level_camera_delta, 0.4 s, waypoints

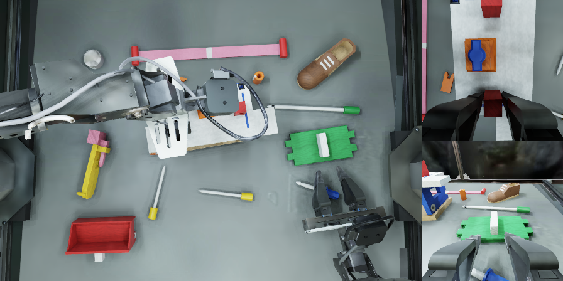R 237 675 -22, -16 25 96, 99 4 16, 32. L -61 598 83, 18 98 1, 14 -1 -99, 20. Camera 714, -1 100 7, 100 1 0

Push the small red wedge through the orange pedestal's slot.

R499507521500500499501 L498506506500500501480
